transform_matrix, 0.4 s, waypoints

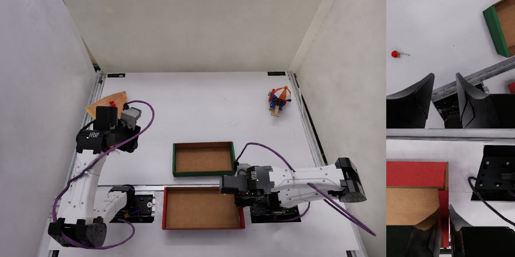R -10 -153 67, 9 4 -100, 1 -100 -4, 8. L 197 270 187, 52 -23 -82, -40 -92 0, 36. Camera -181 18 937, 51 1 -86, 0 -100 -1
right matrix: 0.996 0.009 0.093 -0.010 0.006 -0.999 0.036 -0.153 0.093 -0.036 -0.995 0.067; gripper: 0.008
left matrix: 0.754 -0.401 0.520 0.197 -0.329 -0.916 -0.228 0.270 0.568 0.001 -0.823 0.187; gripper: 0.036

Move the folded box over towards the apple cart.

right matrix: 0.995 0.019 0.094 -0.010 0.015 -0.999 0.041 -0.151 0.095 -0.040 -0.995 0.032; gripper: 0.000
left matrix: 0.754 -0.401 0.520 0.198 -0.329 -0.916 -0.228 0.270 0.568 0.000 -0.823 0.187
